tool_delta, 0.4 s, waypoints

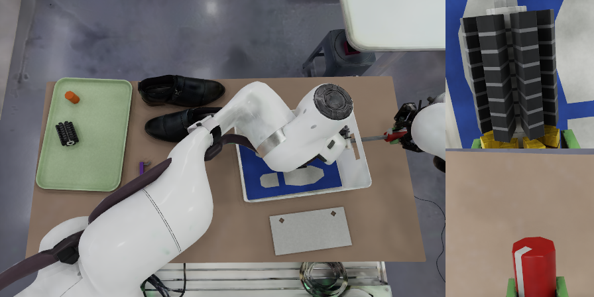R 498 746 217, -4 100 0, 12 0 -99, 29. L 190 754 177, 1 100 0, 12 0 -99, 55. Camera 847, 0 97 23, 100 0 0

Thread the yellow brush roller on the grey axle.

R498500499500500500471 L500498500500500500514
